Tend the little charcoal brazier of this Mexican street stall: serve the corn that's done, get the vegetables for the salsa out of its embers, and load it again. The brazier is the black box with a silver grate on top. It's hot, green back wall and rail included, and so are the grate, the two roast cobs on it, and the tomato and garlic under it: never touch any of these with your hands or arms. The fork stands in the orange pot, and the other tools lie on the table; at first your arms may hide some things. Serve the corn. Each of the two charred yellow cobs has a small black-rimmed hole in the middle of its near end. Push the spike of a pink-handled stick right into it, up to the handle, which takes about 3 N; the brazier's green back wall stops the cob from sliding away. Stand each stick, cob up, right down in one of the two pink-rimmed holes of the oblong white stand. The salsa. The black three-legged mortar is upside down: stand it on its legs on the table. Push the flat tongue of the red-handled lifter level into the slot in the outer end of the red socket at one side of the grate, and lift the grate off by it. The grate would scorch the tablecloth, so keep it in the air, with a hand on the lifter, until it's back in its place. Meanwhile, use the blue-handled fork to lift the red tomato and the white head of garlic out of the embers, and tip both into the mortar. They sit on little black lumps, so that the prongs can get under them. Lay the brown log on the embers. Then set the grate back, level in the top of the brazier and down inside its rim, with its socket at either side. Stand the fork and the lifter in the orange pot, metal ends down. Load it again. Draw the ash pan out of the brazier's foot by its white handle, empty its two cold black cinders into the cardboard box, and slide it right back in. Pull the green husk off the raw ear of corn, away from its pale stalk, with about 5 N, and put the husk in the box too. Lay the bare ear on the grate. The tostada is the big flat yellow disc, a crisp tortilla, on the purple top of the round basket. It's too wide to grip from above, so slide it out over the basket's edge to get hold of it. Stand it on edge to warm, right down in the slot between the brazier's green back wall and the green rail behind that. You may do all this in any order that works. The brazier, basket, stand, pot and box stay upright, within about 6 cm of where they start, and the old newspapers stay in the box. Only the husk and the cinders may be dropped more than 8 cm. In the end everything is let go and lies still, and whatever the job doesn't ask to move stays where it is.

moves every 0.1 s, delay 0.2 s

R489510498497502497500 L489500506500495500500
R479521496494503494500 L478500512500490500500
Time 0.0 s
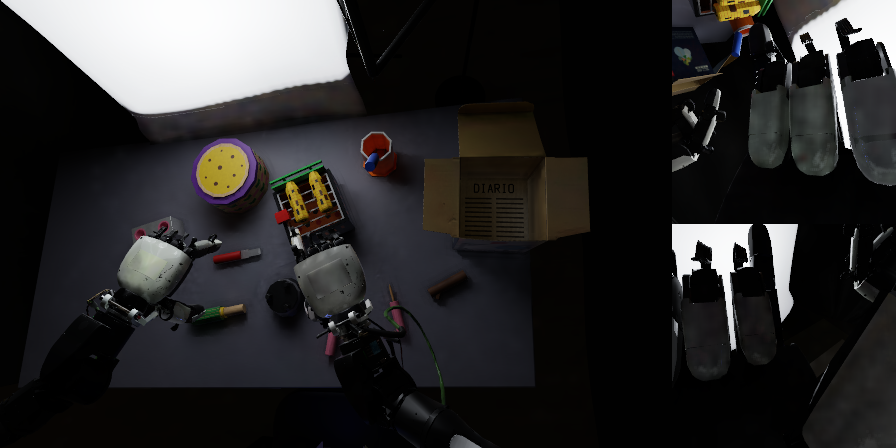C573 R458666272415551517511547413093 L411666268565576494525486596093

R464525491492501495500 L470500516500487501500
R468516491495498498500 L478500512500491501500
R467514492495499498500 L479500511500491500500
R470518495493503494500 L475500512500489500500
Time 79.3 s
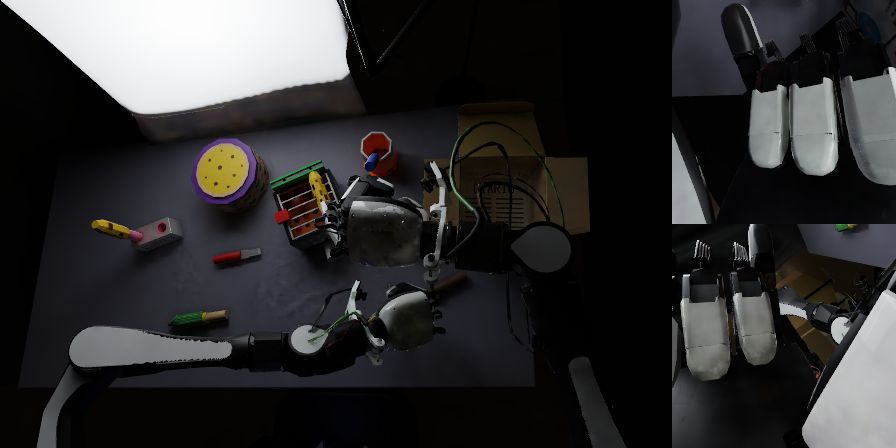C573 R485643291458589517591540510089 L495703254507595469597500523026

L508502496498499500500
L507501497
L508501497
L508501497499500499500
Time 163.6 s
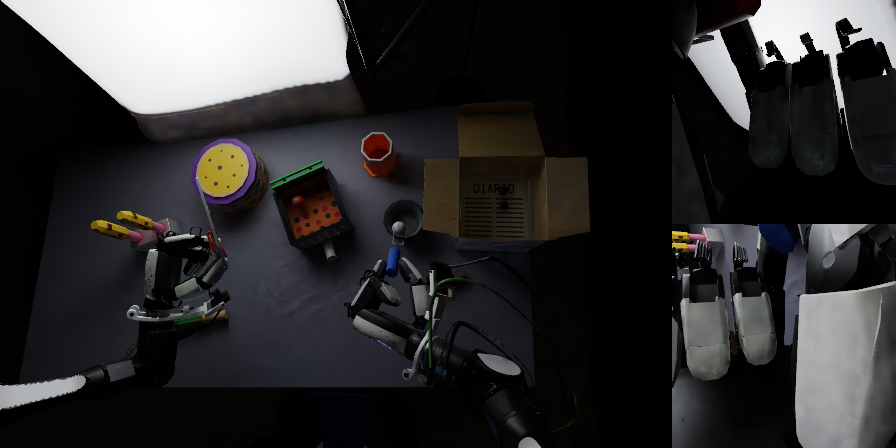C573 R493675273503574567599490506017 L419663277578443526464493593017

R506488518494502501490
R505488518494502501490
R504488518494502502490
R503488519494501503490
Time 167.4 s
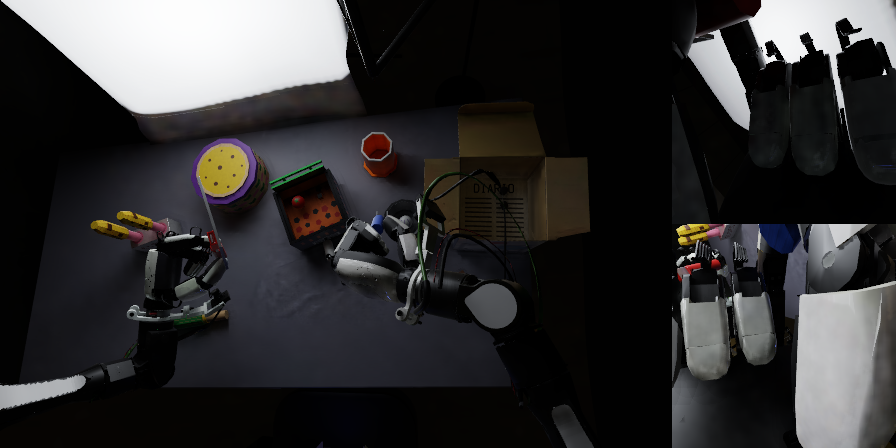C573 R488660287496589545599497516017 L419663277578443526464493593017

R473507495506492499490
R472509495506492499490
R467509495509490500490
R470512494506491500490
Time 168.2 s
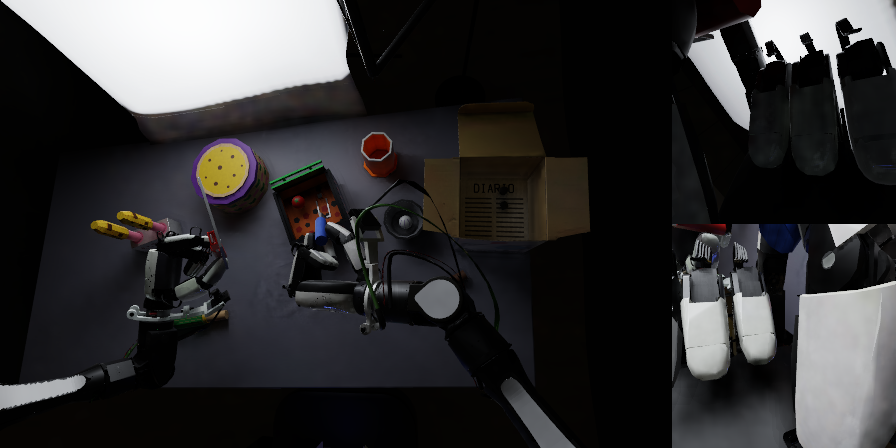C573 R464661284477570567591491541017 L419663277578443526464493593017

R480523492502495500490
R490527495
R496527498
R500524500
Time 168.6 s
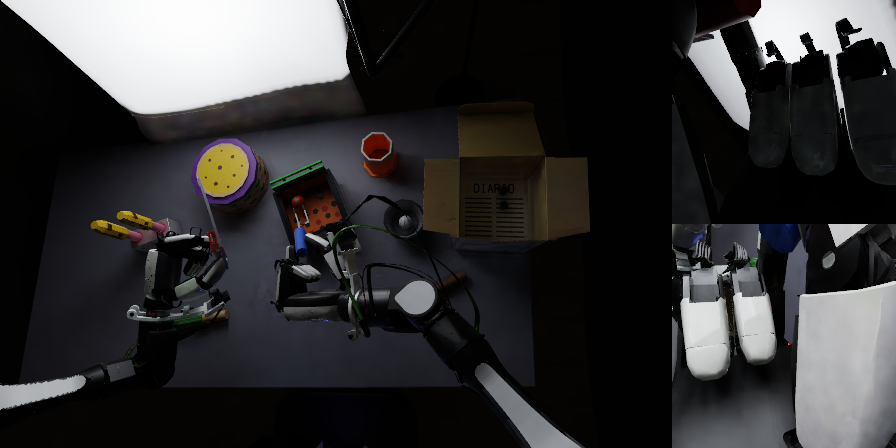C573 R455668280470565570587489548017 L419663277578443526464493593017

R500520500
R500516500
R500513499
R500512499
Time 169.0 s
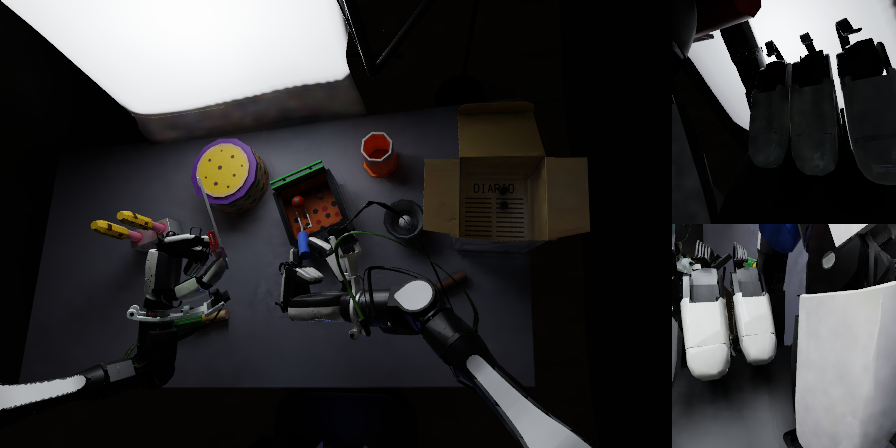C573 R454675281470565569587488548017 L419663277578443526464493593017

R499511500
R499511500
R499510500
R500508499
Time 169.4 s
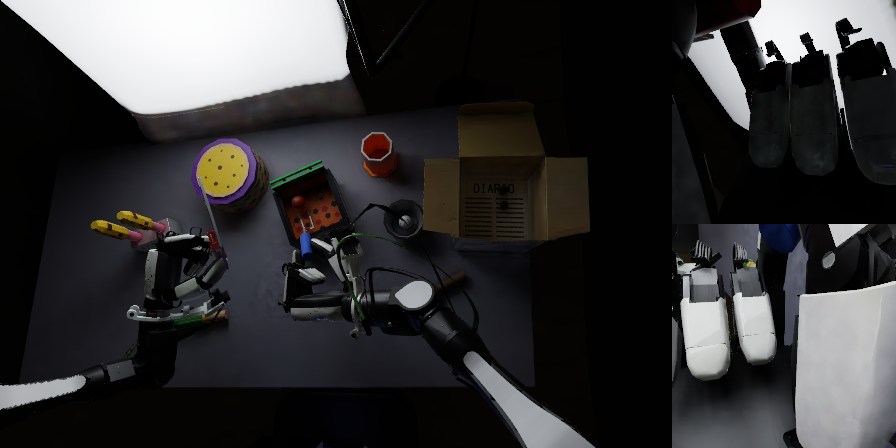C573 R454679281470566569587488548017 L419663277578443526464493593017

R500505499
R500502500
hold
hold
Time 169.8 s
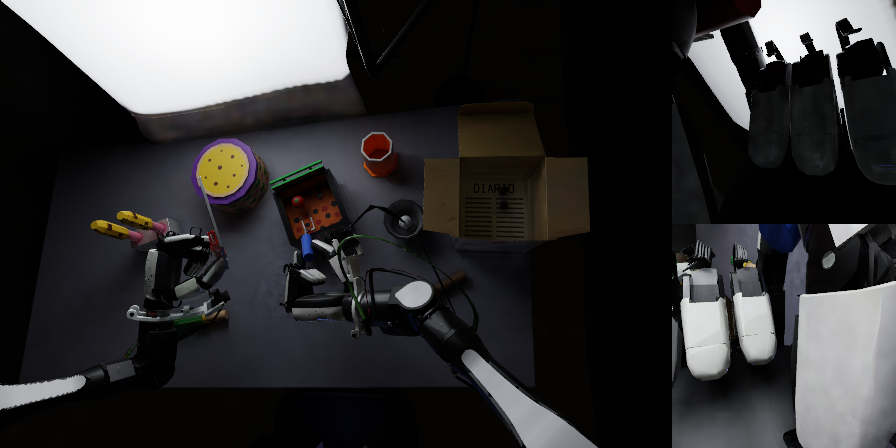C573 R454681280471566569587488548017 L419663277578443526464493593017

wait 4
R499501502502500501490
R498501505503500501490
R497502507
R496501509
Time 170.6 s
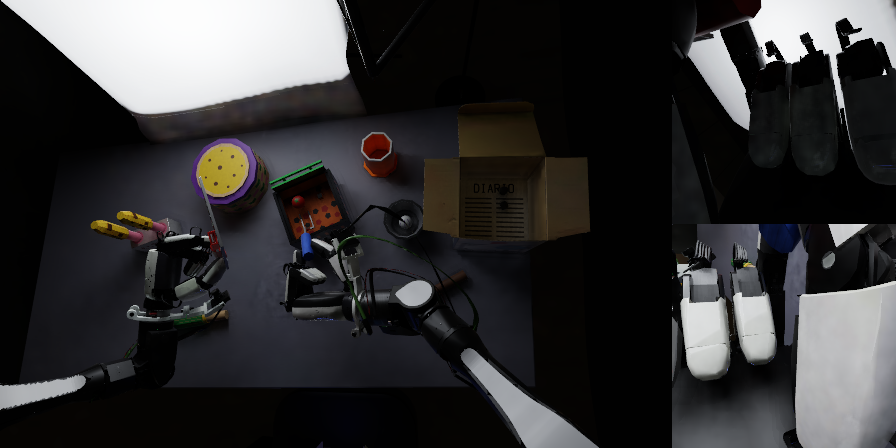C573 R454681281470564570587488548017 L419663277578443526464493593017

R495500512
R494498514
R493498515
R493498515
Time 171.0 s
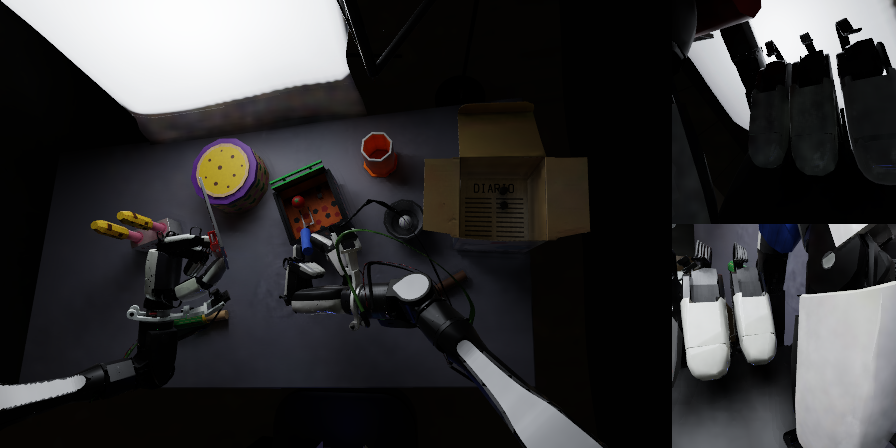C573 R453682284470565570587487548017 L419663277578443526464493593017

R493498514
R493498513
R496496507502500501490
R499495502503500501490
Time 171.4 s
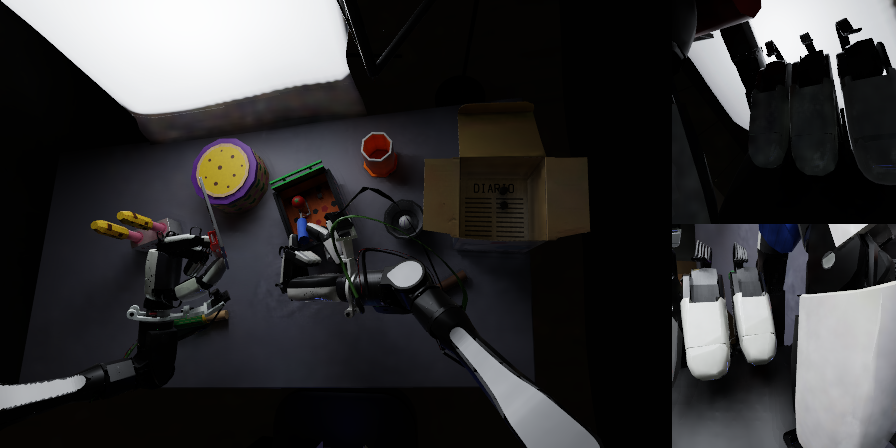C573 R451682289470565570587488548017 L419663277578443526464493593017

R501493498504500501490
R502493496504500502490
R503489493506500502490
R505488491507500502490
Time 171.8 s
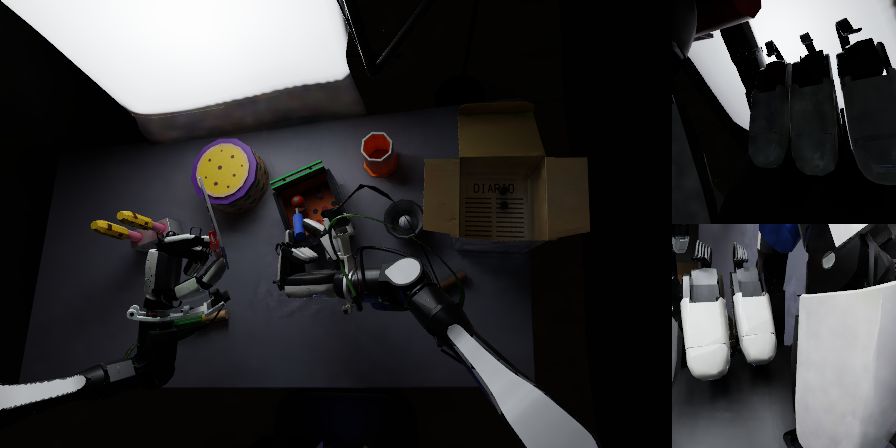C573 R450680290469560573587487548017 L419663277578443526464493593017

R506483488509500504490
R507480486511500504490
R505488489506500502490
R502496494
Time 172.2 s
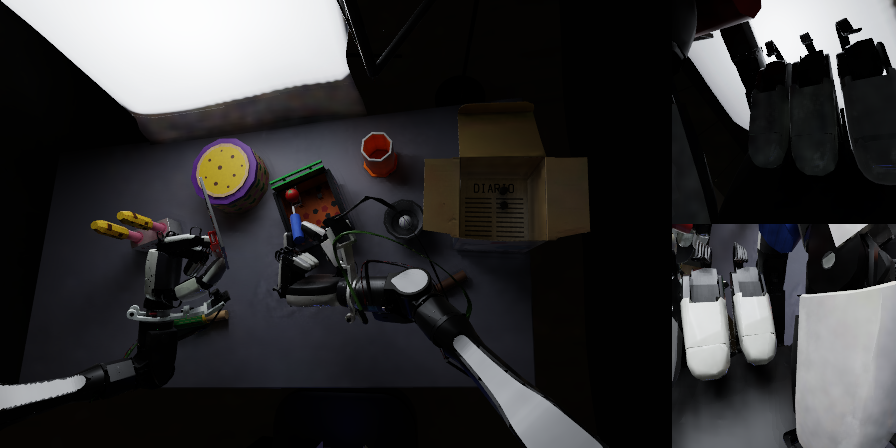C573 R451674287466549580588486546017 L419663277578443526464493593017

hold
hold
hold
hold
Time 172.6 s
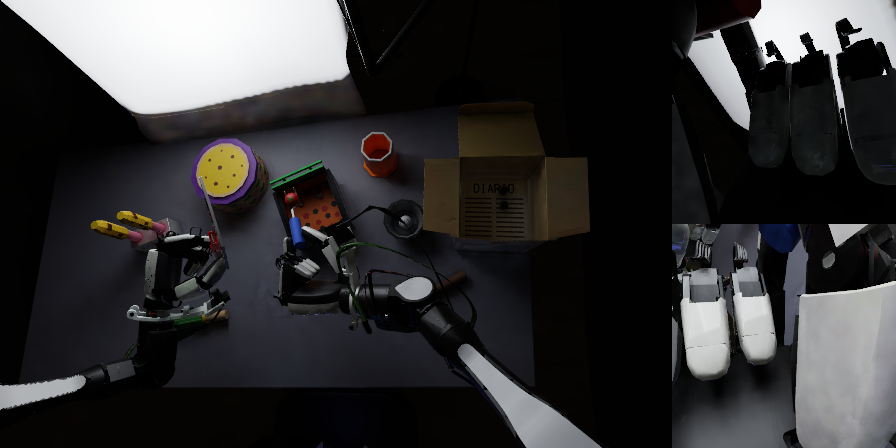C573 R452672285465546581588485546017 L419663277578443526464493593017

R503496500
R503494499
R517494494501503501490
R528493489501505502490
R537498485499506500490
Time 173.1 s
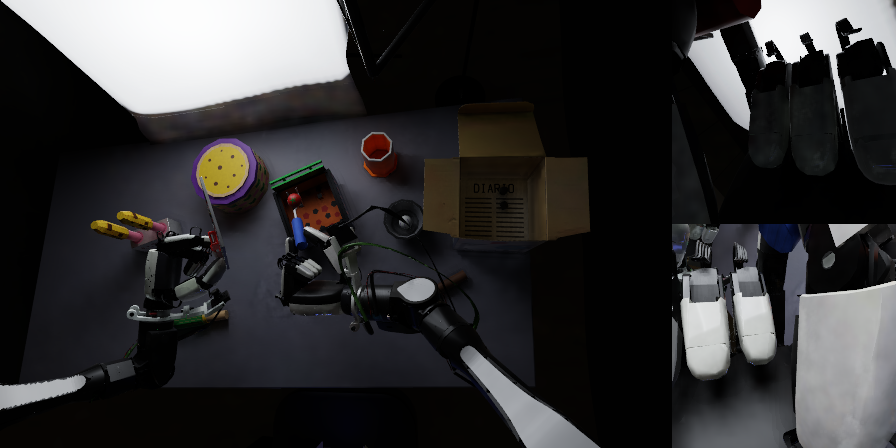C573 R453671285466546582588486545017 L419663277578443526464493593017

R539500483499506499490
R534500485500505500490
R533502484499506500490
R535503484498507499490
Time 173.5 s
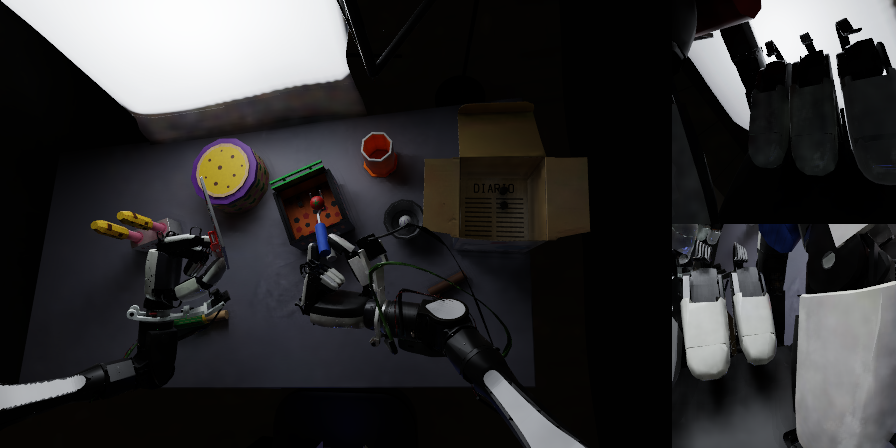C573 R466669281472545585592487537017 L419663277578443526464493593017

R531504484498506498490
R532505484499508498490
R533506483498510499490
R529508483497508499490
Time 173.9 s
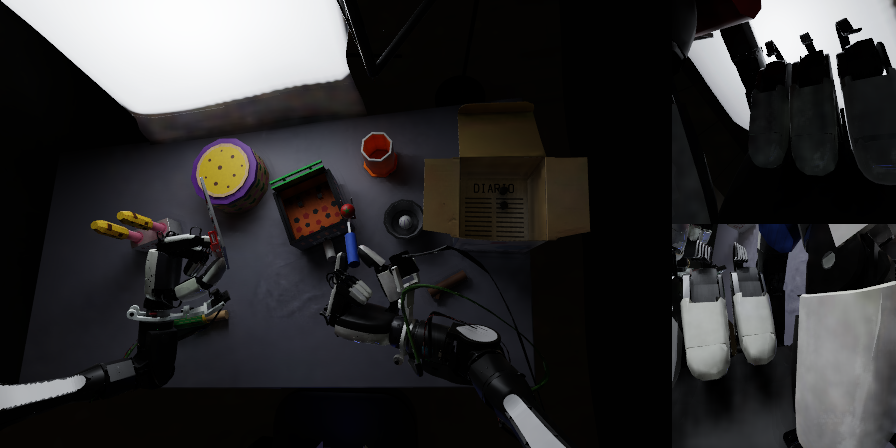C573 R478670276481545587595487528017 L419663277578443526464493593017

R528509482498508498490
R531509482498510498490
R525510483497508499490
R514505492493504500490
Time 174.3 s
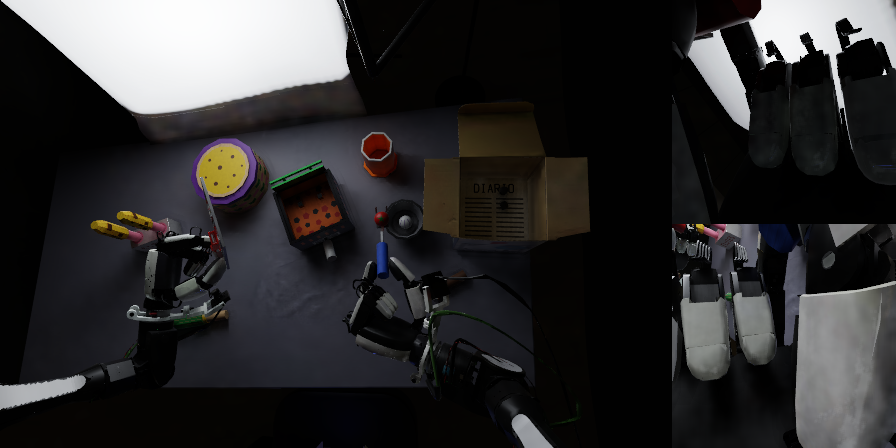C573 R491672272494546588598486514017 L419663277578443526464493593017

R507500501489502500490
R504492510487501499490
R503486517486501499490
R504483520489501499490
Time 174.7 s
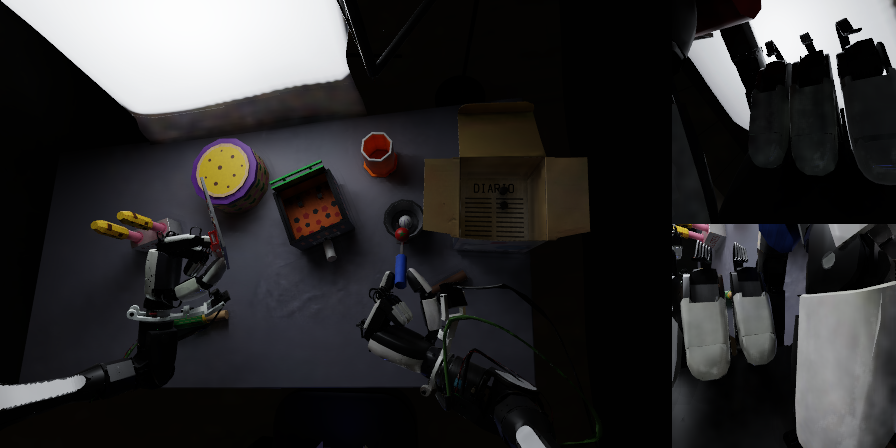C573 R496676269499560580599488510017 L419663277578443526464493593017

R505481522491501500490
R506484522492501500490
R505484522494502500490
R505486521494502500490
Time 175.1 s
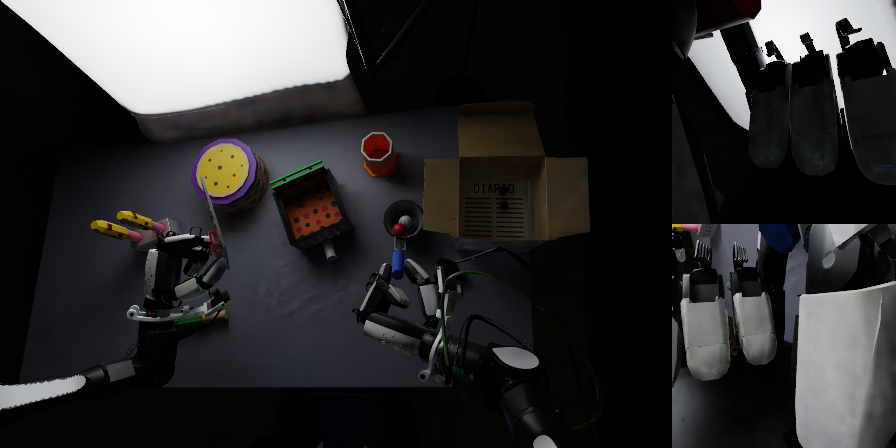C573 R495674272498576565598490515017 L419663277578443526464493593017

R504486520494502501490
R504487521493502501490
R503488522493502501490
R500489521494501502490
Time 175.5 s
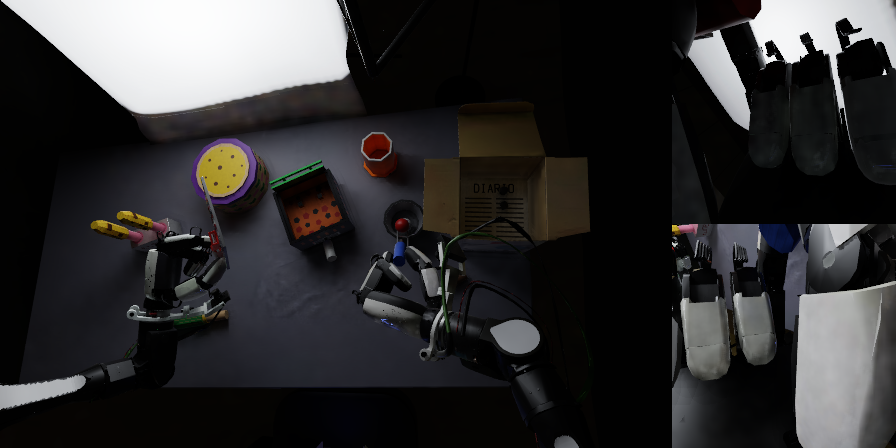C573 R496671276499584554598491516017 L419663277578443526464493593017

R499490519495501503490
R497491515496500503490
R497493512496499502490
R497494511496499501490
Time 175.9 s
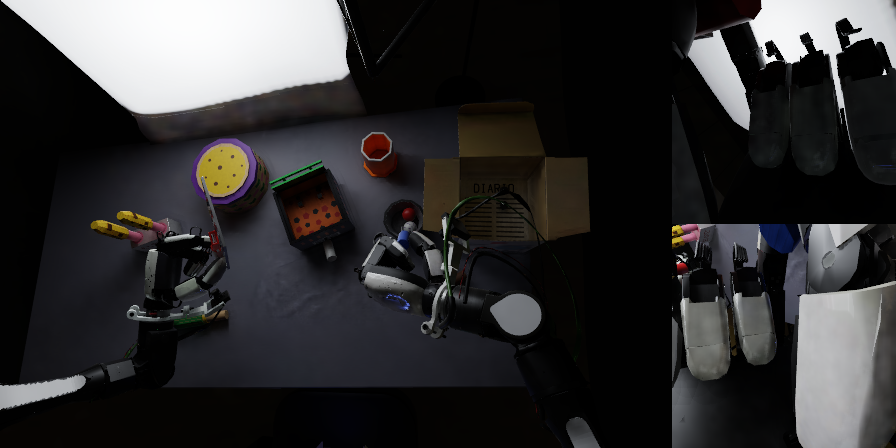C573 R498669282500590543599493514017 L419663277578443526464493593017

R498495511496500501490
R497495511496500502490
R497496507
R498497505
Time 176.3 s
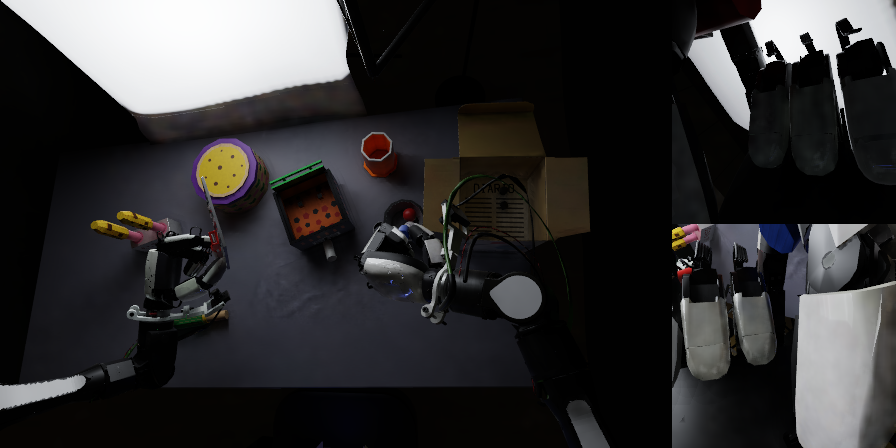C573 R498668285500593536599494515017 L419663277578443526464493593017

R499499502
hold
hold
hold
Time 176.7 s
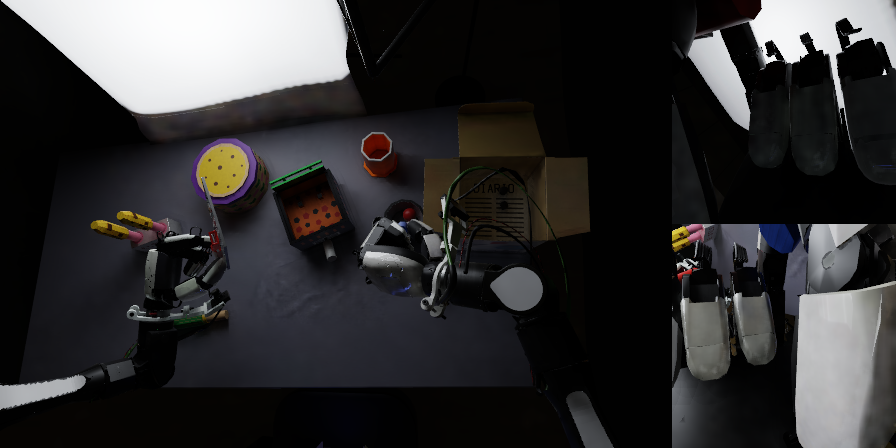C573 R497667287499594535599495515017 L419663277578443526464493593017

R499488502
R499476504
R495471519502500503490
R494476532503500504490
R495487529
R494490530500500502490
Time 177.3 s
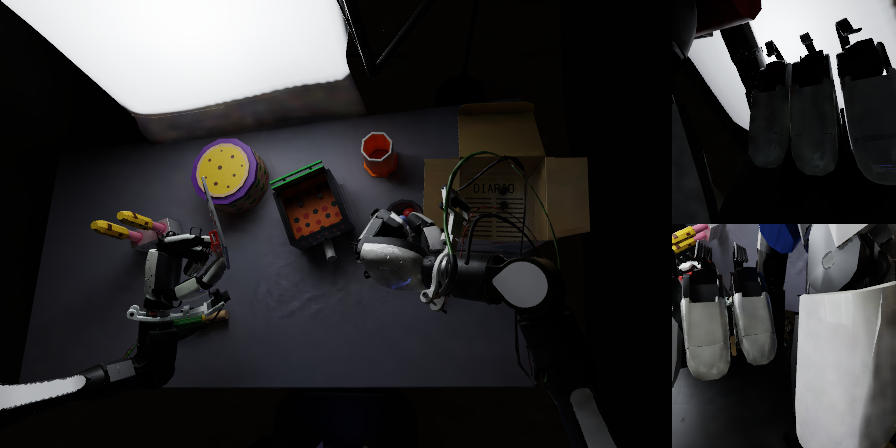C573 R497662288499594533599495515017 L419663277578443526464493593017

R493490533
R492488539500501502490
R492492527
R491493527
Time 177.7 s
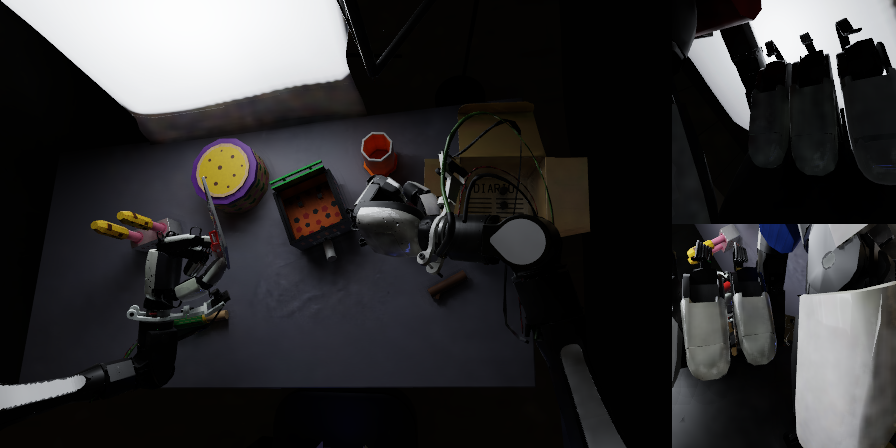C573 R496657302498594534599497514017 L419663277578443526464493593017

R490493531498500500490
R488491539498502501490
R488493527
R486494525499501500490
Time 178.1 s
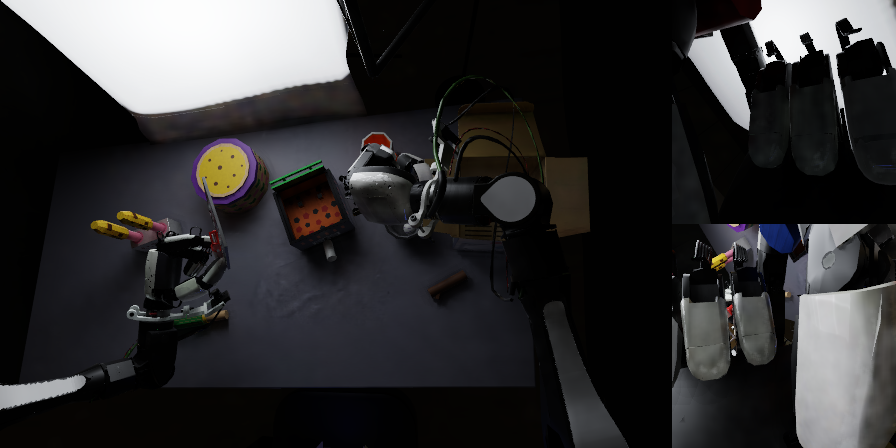C573 R494655312498594533599498513017 L419663277578443526464493593017

R487495525
R487494528499502500490
R487495523
R489497514
